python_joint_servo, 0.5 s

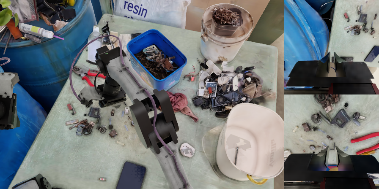R joints 36 138 124 -79 -20 -91, 354 60 42, -24 25 -94, 80 60 -5, 22. L joints 32 66 67 -70 13 30, 190 327 181, 42 0 -91, 0 -100 0, 13. Camera -25 -88 815, 49 5 -87, 11 -99 0
right.servo_j([0.633, 2.409, 2.159, -1.372, -0.350, -1.588])
right.gripper.move(0.022)
left.servo_j([0.567, 1.144, 1.162, -1.224, 0.223, 0.522])
left.gripper.move(0.013)

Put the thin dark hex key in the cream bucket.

right.servo_j([0.625, 2.410, 2.133, -1.317, -0.346, -1.599])
